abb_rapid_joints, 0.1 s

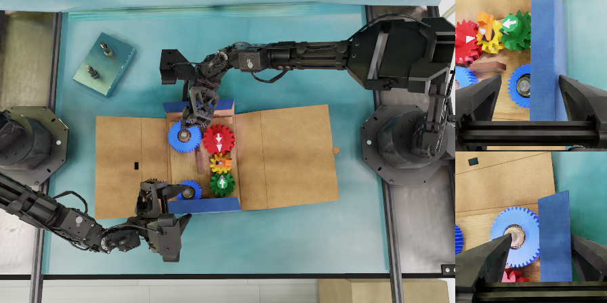R joints -18 30 3 48 41 -47, 71 70 59, -33 52 -78, 93 3 -37, 61. L joints -38 13 30 64 47 -80, -145 67 77, 33 -63 -70, -92 -6 -38, 64. Camera -160 -29 823, 18 0 -98, 0 -100 0
T_ROB_R: MoveAbsJ [-18.3,29.6,2.9,47.8,41.0,-46.6], vmax, fine, tool0;
T_ROB_R: g_MoveTo 60.5;
T_ROB_L: MoveAbsJ [-38.4,12.9,29.5,64.2,46.5,-80.2], vmax, fine, tool0;
T_ROB_L: g_MoveTo 63.8;

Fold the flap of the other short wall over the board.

T_ROB_R: MoveAbsJ [-16.3,27.8,3.3,48.4,40.4,-45.8], vmax, fine, tool0;
